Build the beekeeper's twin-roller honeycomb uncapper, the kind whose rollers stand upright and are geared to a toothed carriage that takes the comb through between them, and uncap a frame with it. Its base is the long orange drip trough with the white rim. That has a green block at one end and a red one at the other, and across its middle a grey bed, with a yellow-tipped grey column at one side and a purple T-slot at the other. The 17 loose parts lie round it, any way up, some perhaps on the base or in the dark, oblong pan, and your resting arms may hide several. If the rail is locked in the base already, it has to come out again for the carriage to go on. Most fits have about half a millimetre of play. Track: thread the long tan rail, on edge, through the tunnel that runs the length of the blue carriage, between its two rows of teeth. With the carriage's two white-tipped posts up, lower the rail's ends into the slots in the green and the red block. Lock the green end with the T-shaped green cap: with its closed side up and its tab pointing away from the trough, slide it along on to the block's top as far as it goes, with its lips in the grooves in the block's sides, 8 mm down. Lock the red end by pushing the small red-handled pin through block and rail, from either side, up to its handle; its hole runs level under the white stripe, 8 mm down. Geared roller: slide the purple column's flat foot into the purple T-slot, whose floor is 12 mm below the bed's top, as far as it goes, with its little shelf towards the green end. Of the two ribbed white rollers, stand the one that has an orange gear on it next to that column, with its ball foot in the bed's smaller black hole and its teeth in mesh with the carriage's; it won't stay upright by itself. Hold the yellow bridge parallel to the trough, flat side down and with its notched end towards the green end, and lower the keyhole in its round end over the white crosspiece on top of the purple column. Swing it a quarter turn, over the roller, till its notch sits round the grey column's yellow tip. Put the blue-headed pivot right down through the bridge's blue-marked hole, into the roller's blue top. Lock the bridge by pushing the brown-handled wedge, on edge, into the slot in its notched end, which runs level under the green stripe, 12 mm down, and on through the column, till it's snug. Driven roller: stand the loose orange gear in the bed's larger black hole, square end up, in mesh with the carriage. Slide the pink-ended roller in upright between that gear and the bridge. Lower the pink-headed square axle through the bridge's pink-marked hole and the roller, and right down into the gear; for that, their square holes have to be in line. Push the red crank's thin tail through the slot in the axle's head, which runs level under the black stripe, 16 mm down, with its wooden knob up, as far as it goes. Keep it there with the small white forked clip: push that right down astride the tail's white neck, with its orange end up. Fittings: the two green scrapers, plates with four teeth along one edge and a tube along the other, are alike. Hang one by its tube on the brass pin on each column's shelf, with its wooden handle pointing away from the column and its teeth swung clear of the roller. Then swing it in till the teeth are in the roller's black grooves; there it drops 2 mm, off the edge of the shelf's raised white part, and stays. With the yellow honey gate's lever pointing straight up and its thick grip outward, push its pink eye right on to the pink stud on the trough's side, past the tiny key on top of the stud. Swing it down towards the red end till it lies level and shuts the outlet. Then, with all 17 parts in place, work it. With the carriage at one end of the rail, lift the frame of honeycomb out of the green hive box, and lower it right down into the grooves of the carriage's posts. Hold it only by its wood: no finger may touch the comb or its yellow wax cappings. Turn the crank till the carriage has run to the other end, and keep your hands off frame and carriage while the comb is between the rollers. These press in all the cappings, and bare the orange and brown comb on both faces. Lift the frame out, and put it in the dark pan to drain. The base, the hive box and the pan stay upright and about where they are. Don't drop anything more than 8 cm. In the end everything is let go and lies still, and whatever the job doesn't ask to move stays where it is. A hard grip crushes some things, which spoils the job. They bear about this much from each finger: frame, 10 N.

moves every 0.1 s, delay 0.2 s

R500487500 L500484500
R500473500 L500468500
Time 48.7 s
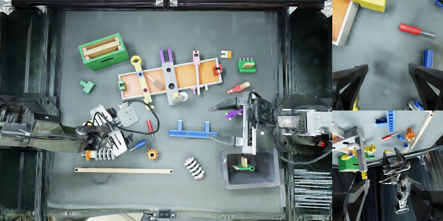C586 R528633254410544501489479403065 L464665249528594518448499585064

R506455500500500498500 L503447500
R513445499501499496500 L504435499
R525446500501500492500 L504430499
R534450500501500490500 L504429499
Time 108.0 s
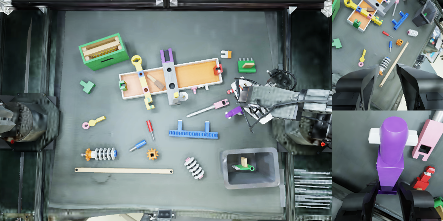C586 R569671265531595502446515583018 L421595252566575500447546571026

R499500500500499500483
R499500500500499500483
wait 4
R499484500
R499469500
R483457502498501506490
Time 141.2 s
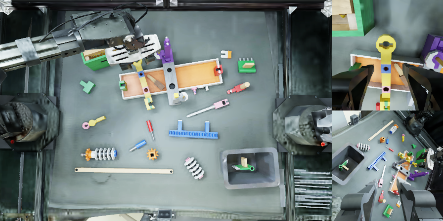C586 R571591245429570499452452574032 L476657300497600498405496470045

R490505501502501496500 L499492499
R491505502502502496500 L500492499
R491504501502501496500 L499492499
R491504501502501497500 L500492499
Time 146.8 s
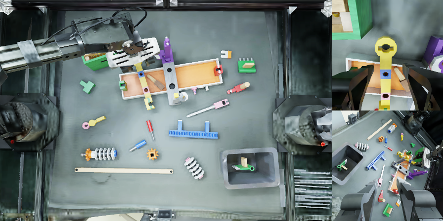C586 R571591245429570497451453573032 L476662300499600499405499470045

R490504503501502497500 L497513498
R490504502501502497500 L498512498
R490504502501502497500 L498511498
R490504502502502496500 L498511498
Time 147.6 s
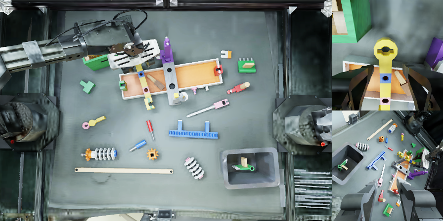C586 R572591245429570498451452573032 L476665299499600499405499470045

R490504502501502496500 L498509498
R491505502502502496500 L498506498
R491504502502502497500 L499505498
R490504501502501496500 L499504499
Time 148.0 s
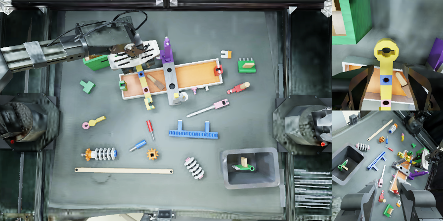C586 R571591245429570498452453574032 L476666299499600499405498470045

R490505501502501496500 L499504499
R491504502502502496500 L498505498
R490504502502502496500 L499504499
R491505502502502496500 L499504499
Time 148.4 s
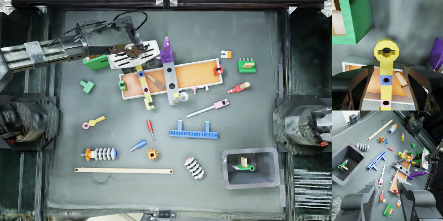C586 R571591245429570498451453573032 L476666299498600499405498470045

R490504501501501497500 L499504499
R490504501501501497500 L499504499
R490504503501502497500 L499504499
R490504503501502496500 L499504499
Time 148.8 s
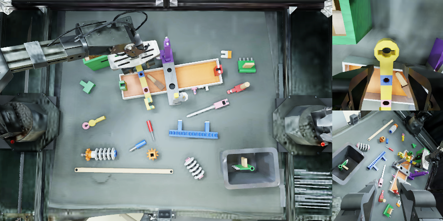C586 R571591244429570497451453573032 L476666299498600499405498470045

R491505502501502496500 L499504499
R490504502501502496500 L499504499
R490504501502501497500 L499504499
R490504502502501496500 L499504499
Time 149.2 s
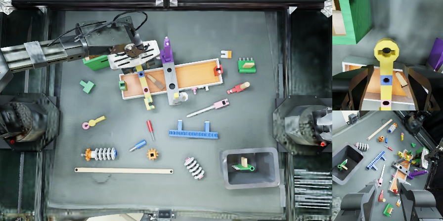C586 R571591245429570498451453573032 L476666299498600499405498470045

R491505501502501496500 L499504499
R491505502501502496500 L499504499
R490504502501502496500 L499503499
R490504502501502496500 L499503499
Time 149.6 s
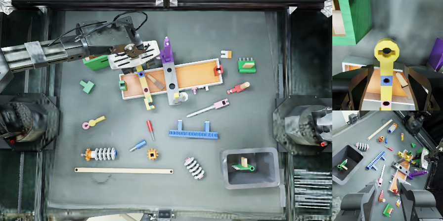C586 R571591245429570498451453573032 L476666299498600499405498470045

R490504502502502497500 L499503499
R490504502502502497500 L499503499
R490504501502501496500 L499503499
R491505501502501496500 L499502499
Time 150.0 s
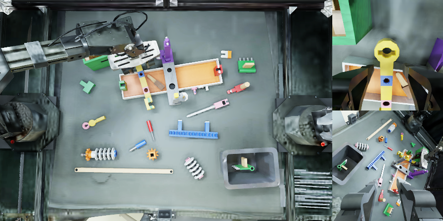C586 R571591245428570498452453574032 L476666299498600499405498470045

R491504502501502496500 L499502499
R490504502502502496500 L499502498
R490504503502502497500 L500502499
R490504501502501497500 L500501499
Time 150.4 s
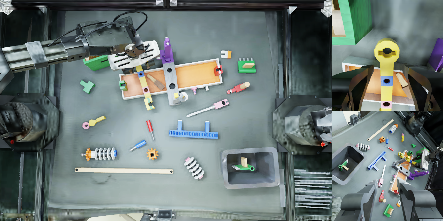C586 R571591245429570498452453574032 L476667299498600498405497470045

R490504501501501497500
R490504501501501496500
R490504502501502496500
R490505502501502497500
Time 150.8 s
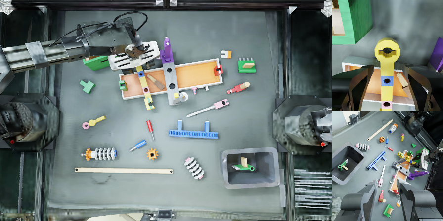C586 R572591244429570497451453573032 L476667299498600498405497470045

R490504502502501497500
R490504502502501496500
R491505502502501496500
R491504501501501497500
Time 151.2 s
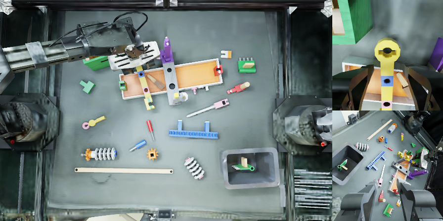C586 R571591245429570498452453574032 L476667299498600498405497470045

R490504501501501496500
R490504501501501496500
R490504502502502496500
R490504503502502497500
R490504501502501497500
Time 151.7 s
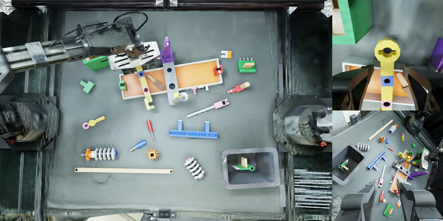C586 R571591245429570498452453574032 L476667299498600498405497470045

R490504502502501496500
R491505501502501496500
R491504502501502496500
R490504502501502496500
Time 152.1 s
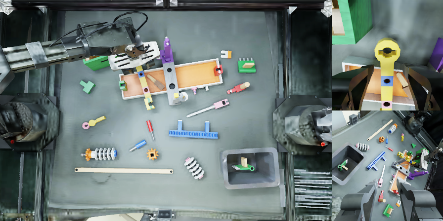C586 R571591245429570498451452573032 L476667299498600498405497470045

R490504502501502496500
R490504503502502497500
R490503502502502497500
R490504502502501497500
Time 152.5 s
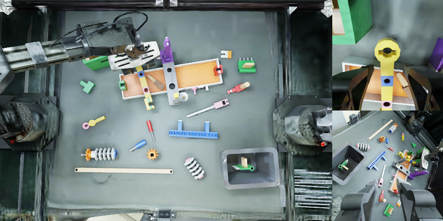C586 R572591245429570498451453574032 L476667299498600498405497470045

R490504500502500496500
R490504502502502496500
R490504503502502496500
R490504502501502497500 L500500500499501500460
